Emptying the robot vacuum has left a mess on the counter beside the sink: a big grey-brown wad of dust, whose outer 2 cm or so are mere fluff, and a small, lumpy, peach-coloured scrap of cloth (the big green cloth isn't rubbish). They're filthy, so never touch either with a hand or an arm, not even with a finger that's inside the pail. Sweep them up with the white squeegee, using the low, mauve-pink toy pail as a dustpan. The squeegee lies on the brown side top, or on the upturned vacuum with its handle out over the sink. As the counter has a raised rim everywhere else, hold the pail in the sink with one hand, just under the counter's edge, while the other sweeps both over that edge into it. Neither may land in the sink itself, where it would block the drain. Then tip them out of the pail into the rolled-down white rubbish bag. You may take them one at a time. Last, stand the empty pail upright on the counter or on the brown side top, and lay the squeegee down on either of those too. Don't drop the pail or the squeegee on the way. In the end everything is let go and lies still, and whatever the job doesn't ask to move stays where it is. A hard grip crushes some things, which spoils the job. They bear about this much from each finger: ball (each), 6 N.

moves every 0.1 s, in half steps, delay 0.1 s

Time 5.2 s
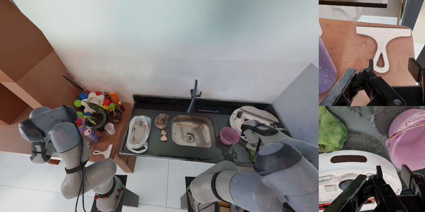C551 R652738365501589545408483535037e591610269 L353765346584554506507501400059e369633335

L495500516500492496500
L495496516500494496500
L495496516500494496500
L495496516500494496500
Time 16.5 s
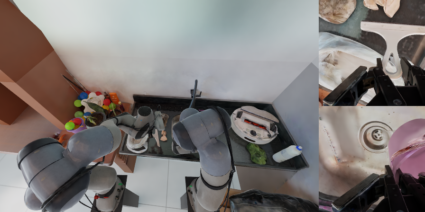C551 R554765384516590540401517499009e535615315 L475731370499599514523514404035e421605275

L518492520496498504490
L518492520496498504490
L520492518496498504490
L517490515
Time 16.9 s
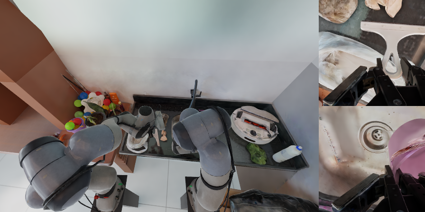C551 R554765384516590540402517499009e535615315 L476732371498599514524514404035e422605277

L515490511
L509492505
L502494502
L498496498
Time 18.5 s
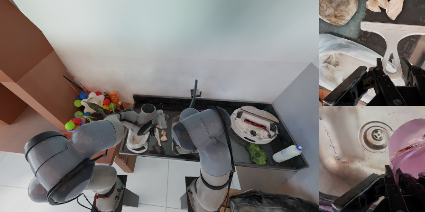C551 R554765384516590540402517499009e535615315 L477732372496599512524513404035e422605281

R479502494 L494552503
R481502494 L498556502
R486502495 L515546507497502492490
R490502497 L527536510495504490490
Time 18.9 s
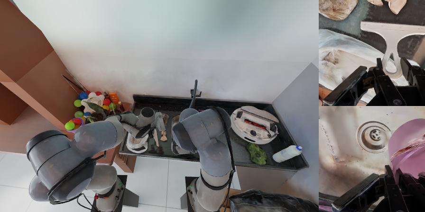C551 R553765384515591540402517497009e535615314 L474737372495599515524516404035e423605282

R492502497 L546526516495506486490
R492502497 L560522521497510486490
R492500497 L570518524497512484490
R494500501 L579518527496512482490
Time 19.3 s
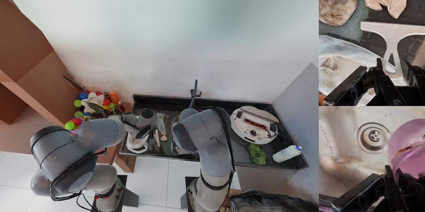C551 R552765384515591539402517497009e535615314 L477739373498599516522516404035e423605287

R496500500 L581518529494512480490
R494500501 L581520531494512480490
R496500500 L579520531494512480490
R496500500 L575520529494512482490
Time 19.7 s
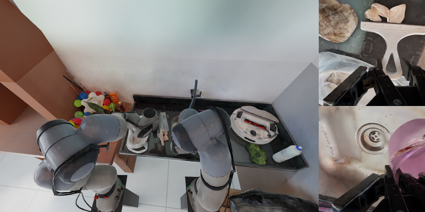C551 R552765384515591538402517497009e535615314 L485740375504599517517516403035e423605293

R496500500 L562520525493510485490
R496500500 L558518523493508487490
R496500500 L552516521493506487490
R496500500 L548514522495506486490
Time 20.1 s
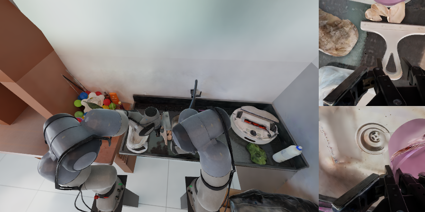C551 R552765384515591538402517497009e535615314 L491741377509598516513514402035e423606300

R496500500 L544514520495504488490
R496500500 L540514519495504488490
R496500500 L538514519495504488490
R496500500 L540514519495504488490
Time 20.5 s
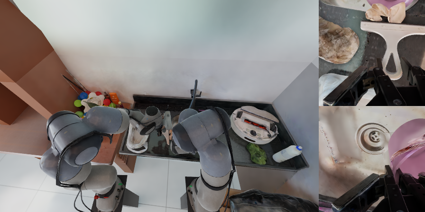C551 R552765384515591538402517497009e535615314 L495741378512598515511514402035e422607304

R496500500 L538514519495504490490
R496500500 L532512517495504490490
R496500500 L527512516495502490490
R496500500 L523512514495502492490
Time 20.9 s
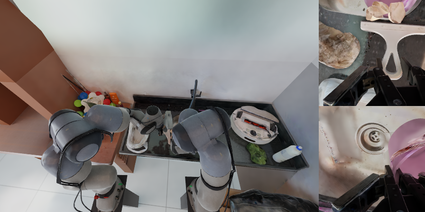C551 R552765384515591538402517497009e535615314 L497742379514598515509514401035e422607306

R496500500 L519512512495502492490
R496500500 L519512512495502492490
R496500500 L519512512495500492490
R496500500 L517512511495500494490
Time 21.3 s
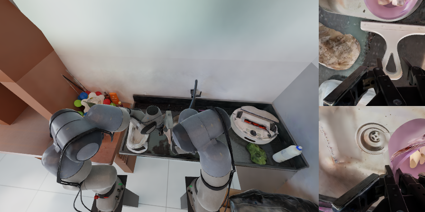C551 R552765384515591538402517497009e535615314 L498742380515598515510514401035e422608307

R496500500 L511512509496502496490
R496500500 L507508505
R496500500 L502504502
R496500500
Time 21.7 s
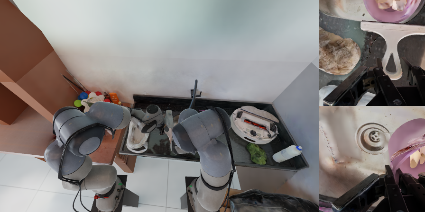C551 R552765384515591538402517497009e535615314 L500743381517598512510511401035e422609312

R496500500 L498496498
R496500500 L496494498
R496500500 L496494498
R496500500 L496494498
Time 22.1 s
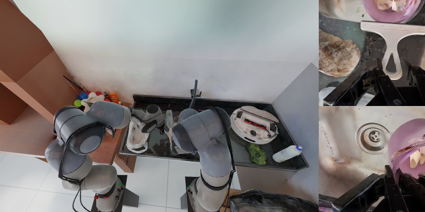C551 R552765384515591539402517497009e535615314 L500744381517598512509511401035e422609312

R496500500 L496494498
R496500500 L496494498
R496500500 L496494498
R496500500 L496494498
R498496500 L490482499502504502490
R502494500 L486470499502508504490
R500480502501500506491 L478452518505518506490
R500466504501500510491 L469436533503524508490
R500464502501500510491 L473444533503520508490
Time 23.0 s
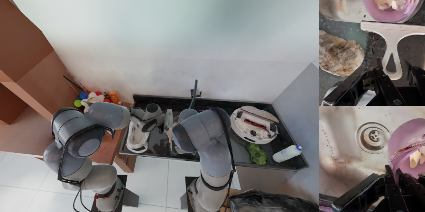C551 R552764384515591539402517497009e536614313 L499740383517598514501514401035e422608309

R494448503500498518491 L478450548501520508490
R488436499500498526491 L485460558499522506490
R484430497501498530491 L490466567499526506490
R473420494501496536491 L489470583499530506490
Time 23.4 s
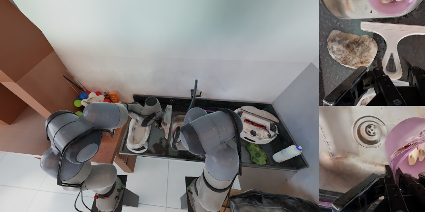C551 R550758387508591540401511497010e544610308 L495732391513598516488517402035e421607305

R467416491502496540491 L488476591499530506490
R471416491504496540491 L492484595497532506490
R469418495505492534491 L497496597494534505490
R466424497504488526491 L497506601494536505490
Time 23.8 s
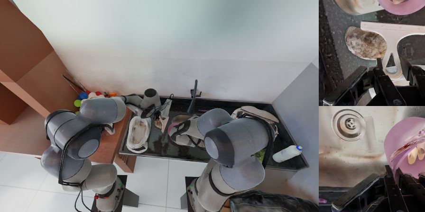C551 R542747388490591540401492494010e561605297 L492724403510598518472520406035e420608309

R468436497504488518491 L500514588492532505490
R464450501502484504491 L499522584494532505490
R462466505501480494491 L499528580494532505490
R461478508501476486491 L499530576494532505490
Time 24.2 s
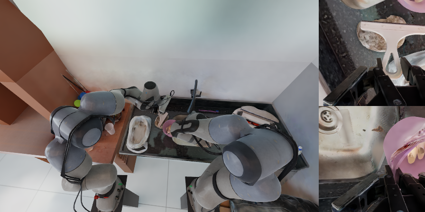C551 R531736387476589540403481484009e570604286 L490722415508598518455520413035e418610317

R455484514500476482491 L497532577494532505490
R449488519500476480491 L497532577495532507490
R448492521498476480491 L497532577497534506490
R446496523498476480491 L497534577497534506490
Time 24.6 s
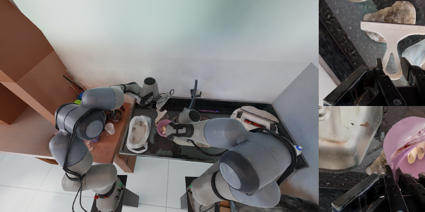C551 R518730387475589537407487467009e565604281 L487722426507598519441519422035e416614325

R444500525498476478491 L497534577497534506490
R444502527498476478491 L497536577497534506490
R440506529496476478491 L497536577497532506490
R437510534496476478491 L499538574497532506490
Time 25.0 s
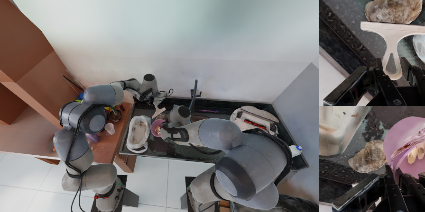C551 R505724387476591535413496451009e561604280 L484723436505598520427518434035e415618332

R435514536496476478491 L498538572497530506490
R433514540498476478491 L501538560496524504490
R431514542500476476491 L502538550494520503490
R445518541500480480491 L505538538494514503490
